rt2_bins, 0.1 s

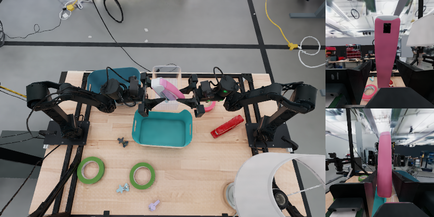R 96 -42 267, -14 98 16, 99 14 1, 30. L 98 23 298, 0 -97 26, -100 -1 -3, 58. Camera -252 14 922, 41 1 -91, 2 -100 0

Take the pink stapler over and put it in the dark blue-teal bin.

0 128 128 128 128 128 128 255 128 128 128 128 128 128 82
